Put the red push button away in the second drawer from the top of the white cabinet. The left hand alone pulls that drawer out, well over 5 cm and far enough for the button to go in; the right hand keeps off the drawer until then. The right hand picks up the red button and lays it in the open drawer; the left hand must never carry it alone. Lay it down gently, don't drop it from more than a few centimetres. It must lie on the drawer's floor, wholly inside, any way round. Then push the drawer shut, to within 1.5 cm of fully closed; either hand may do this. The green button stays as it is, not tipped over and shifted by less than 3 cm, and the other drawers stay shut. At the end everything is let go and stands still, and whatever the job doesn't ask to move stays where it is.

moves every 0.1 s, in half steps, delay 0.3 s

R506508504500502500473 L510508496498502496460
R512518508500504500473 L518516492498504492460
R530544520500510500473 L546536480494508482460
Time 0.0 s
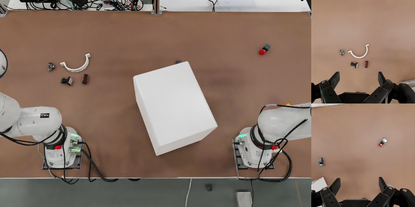C569 R644647427499600502600501496089e637598309 L383652431496600497600504507089e376599315

R544568532500516500489 L572556470492512472476
R566602546500526500500 L604580456490518460492
R582626556500532500500 L626598445488522450500
R592642562500536500500 L640610433486526444500
R598650564498538500500 L644614423486526442500
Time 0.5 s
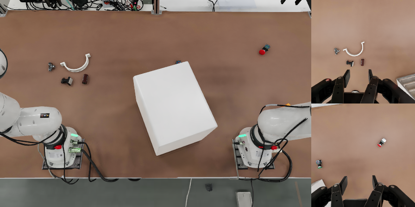C569 R649654431499600502600501491062e638599313 L390660428507599492600493503045e376599315

R596650566498540500500 L646614421488526442500
R596650568500540500500 L646614421488526440500
R592648570500540500500 L648612423488524440500
R590648570502540502500 L648614427486524440500
R584648570502542504500 L650614431486524440500
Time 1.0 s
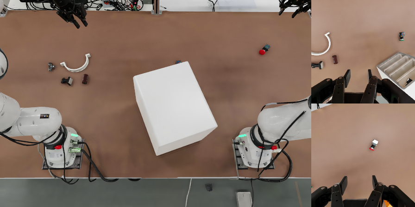C569 R668683442500600500595500469062e641602325 L417682416539589476590458491045e376599316

R584648572502542504500 L652614435486524440500
R582648574502540502500 L654614435484524438500
R578652574502540502500 L654610435484524438500
R564644568502538502500 L656606433484524438500
R552638560502534502500 L656602433484522440500
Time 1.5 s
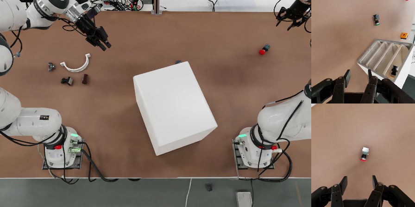C569 R685713452501600499585499448062e646611343 L444703400564565459566426484045e378603326

R532614546502530502500 L648586433486520444500
R518592536502526502500 L640568439486518446500
R508560526502520502500 L620542451490516454500
R504536522504514502500 L604522458492512460500
R502512520504510504500 L576504474494508468500
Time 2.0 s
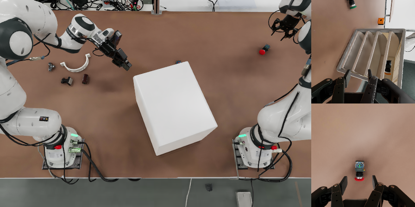C569 R694739458501600498575498433062e650623357 L468721385573537443536408486045e381612344

R500498518504508504500 L556492484496504476500
R502492516504506502500 L534486498498502484500
R502492514504506502500 L524484504500500488500
R502494512504506502500 L518484508500498490500
R502496512504506502500 L516486506500498492500
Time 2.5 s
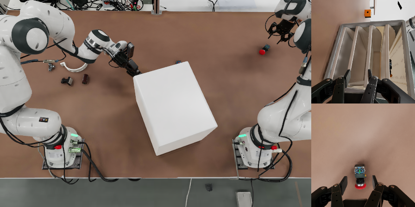C569 R694746460501600498571498430062e651628361 L482727376574520436518402489045e385623356

R502496510 L516488506500498492500
R502498508 L516488506500498492500
R500500504 L514492504500498494500
L510496502
L506500502
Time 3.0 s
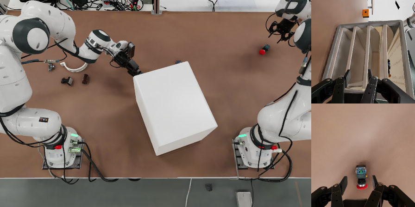C569 R694745461500600499569499428062e651628361 L483726376574518436515402490045e385624357

hold
hold
hold
hold
hold
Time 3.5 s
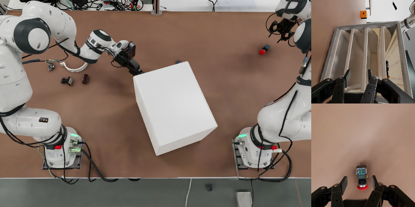C569 R694745461500600500569500428062e651628361 L485725377575517436513401490045e386624358

hold
L506498492
L514498484
L534498466
L550500448
L560504434
L564508426
L552510434
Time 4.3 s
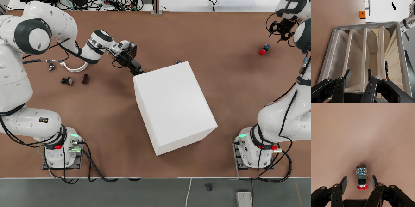C569 R694745461500600500569500428062e651628361 L488724376575515436512401490045e387624357

L538510444504498504500
L522508460504498504500
L512506470504498504500
L508506478504498506500
L506506480504498506500
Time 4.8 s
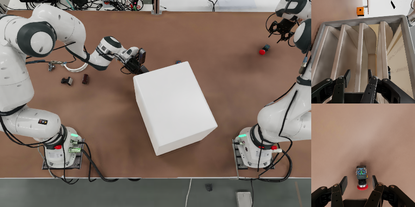C569 R694745461500600500569500428062e651628361 L500724365575514435511401491045e392624356

L502506482504498506460
L500506484504498506460
L496506486504496506460
L496502488504498504474
L498490486502500502485
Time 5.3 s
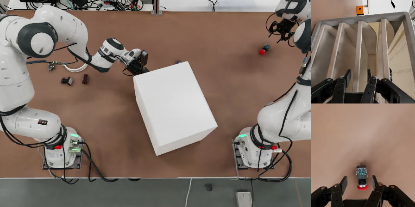C569 R694745461500600500569500428062e651628361 L502725362574514435511401491034e393624355

L498490486502500502485
L498490486502500502485
L496490486
L496490486
L496490486
L496490486
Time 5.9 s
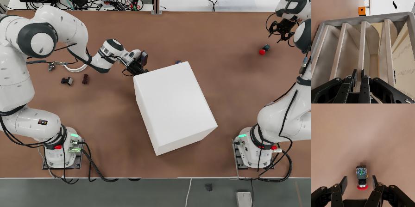C569 R694745461500600500569500428062e651628361 L502726363575517436513401490015e393623355

L498490486
L498490488
L500490488
L500490490
L500490490
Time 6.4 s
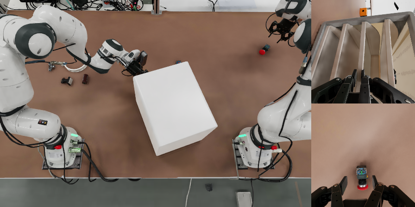C569 R694745461500600500569500428062e651628361 L502726362576519437514402488015e393622354

L502490490
L502490490
L502490490
L502490490
L502490490
L502490490
L502490490
R500510500 L498496502
R500520500 L496500512
R500546498 L488500530
R500574496 L482500548
R500590494 L472500576
R500596492 L462500604
R502580494 L453500628
R502562496 L447500640494504498490
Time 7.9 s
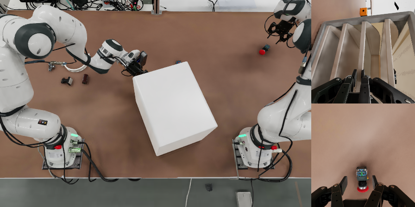C569 R694749461501600500569500428062e652629362 L501726362576519437515402488015e392622354

R502544496 L447500644492504496490
R502532498 L449502642492504496490
R502520498500498502460 L453500634492504496490
R502516498500498502460 L457500626492504498490
R502512500500498502460 L461500612492502498490
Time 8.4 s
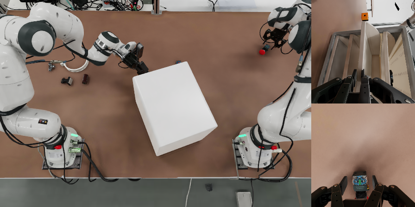C569 R694762460501600499569499427062e652634366 L495727377576520438515402486015e390625358

R502512500500498502460 L466500602492502498490
R502512500500498502463 L472500584492502498490
R502512500500498502463 L478500572492502500490
R502500500500498502463 L482502560494502500490
R502486500 L484502552494502500490
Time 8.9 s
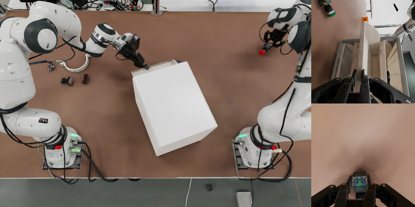C569 R694762460501600499569499427037e652635366 L490727391575519437514402487015e388631363

R502448500 L484504548494502500490
R500410500 L482504546492502500490
R498384496 L482504544492500500490
R498370490 L482504544492500500490
R500390484 L484504542494500500490
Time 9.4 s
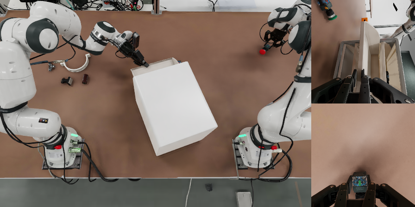C569 R694761461501600500569499428037e652634366 L490726394575519437513402486015e387633365

R504418482 L486502538
R504454480 L490498532
R506478480 L496498522
R506490480494500498490 L500498510
R506492480494500498490
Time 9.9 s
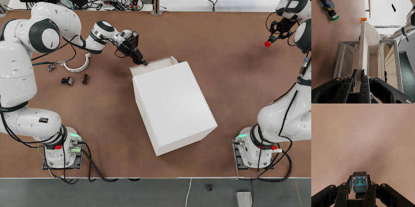C569 R693743463499600502569502428037e652627361 L488727397575516436513401491015e387637367

R506490482 L504498498
R506490482 L504498498
R506490486 L504498498
R504490490 L504500498
R502490492 L504500498
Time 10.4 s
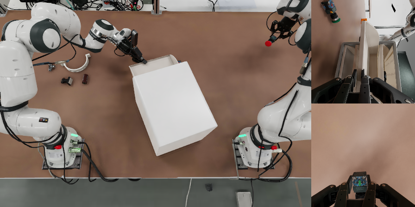C569 R693743462498600501569502428037e652627360 L487727400575515436513401491015e386638368

R500492496 L504500498
R498496498 L504500498
L504500498
R498502498 L504500498
R498504498 L504500498
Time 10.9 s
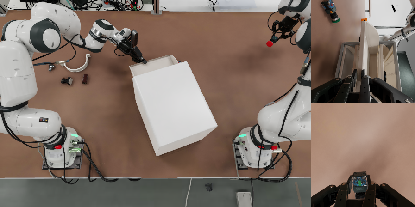C569 R694741461499600499569500428037e652626360 L487727400575515436513401491015e386638368

L502502496
L500502496
L498502494
L498502494
L498502494
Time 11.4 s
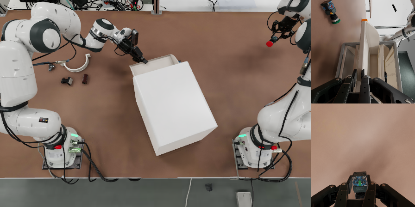C569 R694741460499600499570500428037e651626360 L488727400575517436513401489015e387637367

L498500494
L498500494
L498500494
L498498494
L498498496
L498498496
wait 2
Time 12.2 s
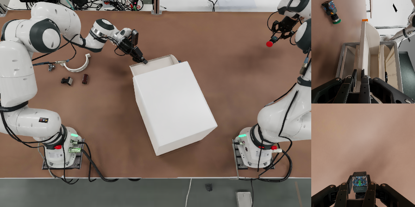C569 R694741460499600499569500428037e651626360 L488727400575517436514402489015e387637367

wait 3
R490496496
R478492492
R448480482500496500490
R422468474
R382450459502490500490
R354438447502484500490
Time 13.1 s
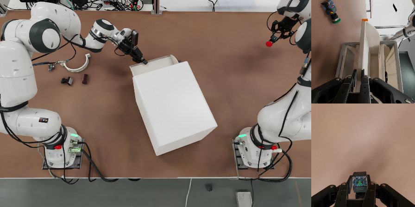C569 R692741460500600499569499428037e649624358 L488727399575517436514402489015e387637367

R334430437502476500490
R324424429500470502490
R324424427500462502490
R328426427500458502490
R332428427500454502490
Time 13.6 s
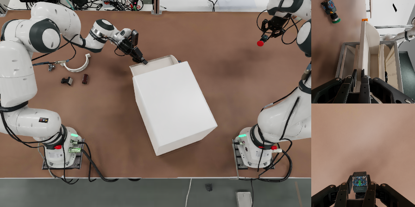C569 R670733454501600499576499435037e642615349 L488727399575517436513401489015e387637367

R334428427498448502490
R336428427498444500490
R336426431498440500490
R336426433498438500490
R338426435498438500490
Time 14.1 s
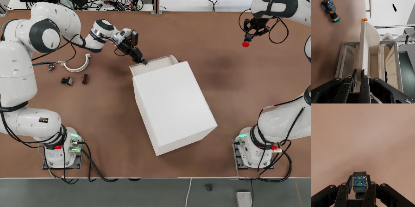C569 R635719443500600501590500457037e635605333 L487727399575517436513401489015e387637367

R338430437498438500490
R338432437498440500490
R336440439496442500490
R332444441496444500490
R328450445496450500490
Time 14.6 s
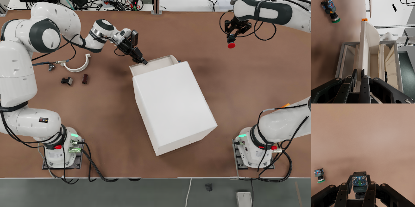C569 R602706431500600501600500492037e631601320 L487727399575517436513401489015e387637367

R324456449496454500490
R322464451496462500490
R320472455496468500490
R314484459494478500490
R310494463494486500490
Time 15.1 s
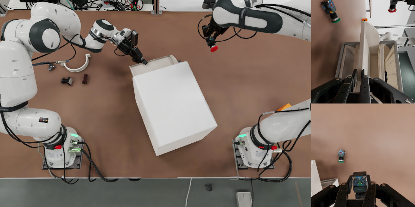C569 R566697416500600502597499526037e626600316 L487727399575517436513401489015e386637367

R306506463494494500490
R306516463494498500490
R314542463492498498490
R322564463492500498490
R360592473492500498490
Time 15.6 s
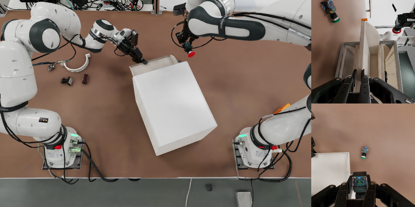C569 R536695405500600503594499535037e619602320 L487727399575517436513401489015e386637367

R394612484492500500490
R434608498494500502490
R462598508
R480570510
R488550508
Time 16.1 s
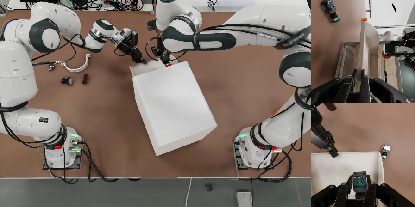C569 R510709395501600502593498536037e607610330 L487727399575517436513401489015e386637367

R492534506
R494526508
R494518508
R492512510
R492508510
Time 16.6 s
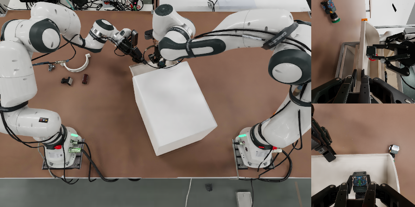C569 R507722395501600501593499536037e603614334 L487727399575517436513401489015e386637367

R492506512
R492506512
R492506512
R492506510
R492504510
R492502508
R494498506
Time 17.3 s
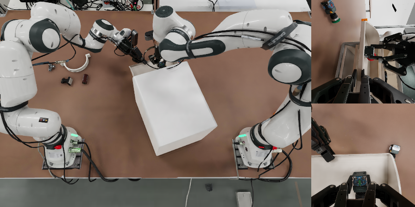C569 R508723395501600501593499536037e603614335 L487727399575517436513401489015e386637367

R496498504
hold
hold
R502498496
R502498494
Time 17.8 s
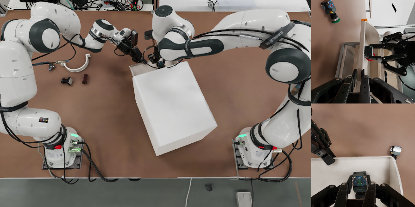C569 R506724396500600500594500535037e602615336 L487727399575517436513401489015e386637367

R502498494
R502498494
R504498496
R504498496
hold
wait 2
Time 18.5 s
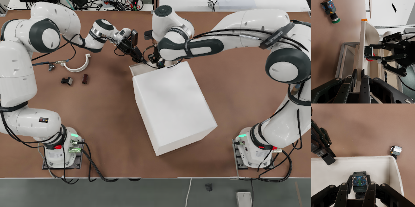C569 R506724396500600500594500535037e602615336 L487727399575517436513401489015e386637367

R502498500500500500525
R502498500500500500525
R502498500500500500525
R500498498500500500520
R500486500500500500507
R500476500
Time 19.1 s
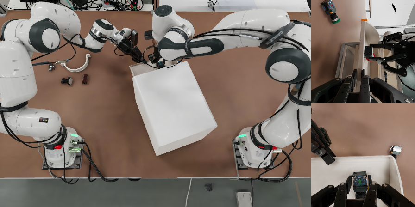C569 R507724396500600500594500535055e602615336 L487727399575517436513401489015e386637367

R500442502
R500416502
R510376506
R520348510
R560354528 L504502492
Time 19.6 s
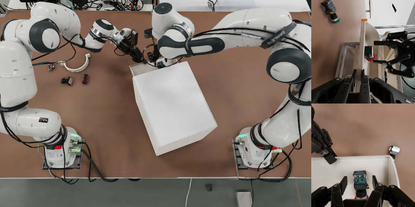C569 R507720397501600500594499535062e603614335 L487727399575517436513401489015e386637367

R594370542496498504500 L506502486
R630412559496498504500 L514502466
R652446567494498504500 L520502446
R650474561496498504500 L528504418
R642488551496498504500 L532504394
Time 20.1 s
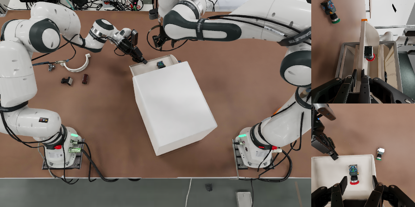C569 R518692404502600502594497534062e610608329 L488726399575516436513401490015e387637367

R614494535 L533504376
R592494522496498504500 L531500368508502504490
R562496510498498506500 L525500368510502504490
R542498502498498506500 L521500372510502504490
R520500496498498506500 L513500386510500504490
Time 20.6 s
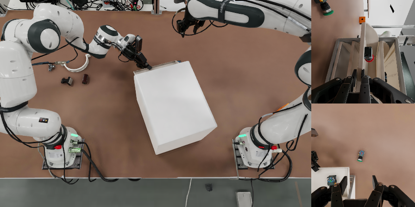C569 R544687417503600501594497534062e619604325 L496727386576513436511401494015e388634365

R508502492498498506500 L508500400510500504490
R502504492498498506500 L500500418510500504490
R500504492498498506500 L496500434510502504490
R500504492498498506500 L492500448510502504490
R500504492498498506500 L490502456510502504490
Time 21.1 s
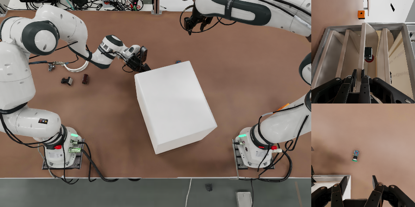C569 R549686418503600501594497534062e621603323 L502726369576513436512401494015e391628360

R500502494498498506500 L486502464510502504490
L486502470510502504490
L484502474510502504490
R496502500 L484502476510502504490
R494502500 L484502476510502504490
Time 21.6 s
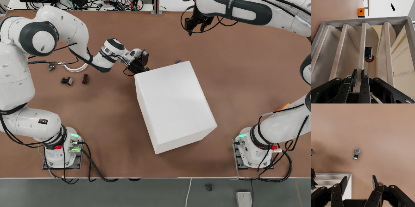C569 R550686417501600499594499534062e621603323 L503726365576513436512401494015e392627358

R496502500 L484502476510502504490
L484502476510502502490
L484502478508504502490
L486502480506504502490
L488502482504506500490
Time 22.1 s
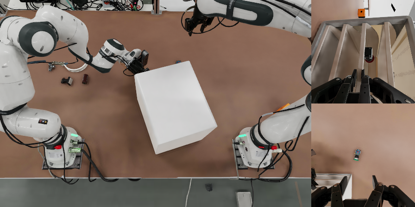C569 R550686417500600500594500535062e621602322 L503726364576514437513401493015e392626357

L492502486
L496504490
L498504492
L500502494
L500502494
